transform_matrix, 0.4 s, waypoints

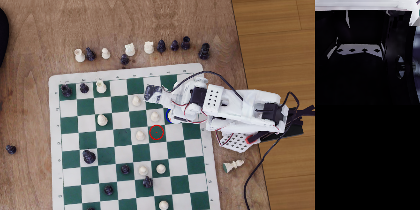R 110 -46 49, 21 -12 -97, 42 91 -2, 16. Camera 197 206 1074, -5 -26 -96, -98 19 0
matrix: -0.880 0.425 0.214 0.110 0.407 0.905 -0.124 -0.046 -0.246 -0.022 -0.969 0.049; gripper: 0.016

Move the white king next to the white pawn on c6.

matrix: -0.878 0.422 0.224 0.109 0.402 0.906 -0.132 -0.047 -0.259 -0.025 -0.966 0.042; gripper: 0.014
